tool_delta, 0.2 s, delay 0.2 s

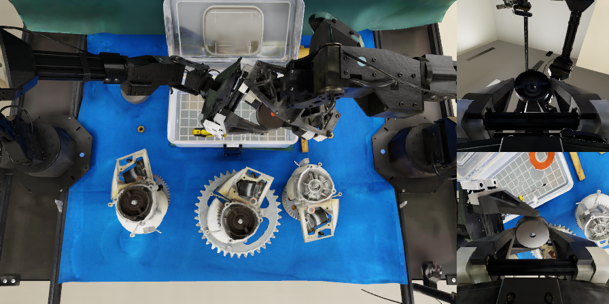R 79 508 176, -16 98 11, 84 19 -50, 52. L 71 523 180, 87 -12 -48, 48 2 88, 52. Camera 784, 0 98 21, 100 0 0

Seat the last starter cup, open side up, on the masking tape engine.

R500500499500499500511 L485496502501497501459
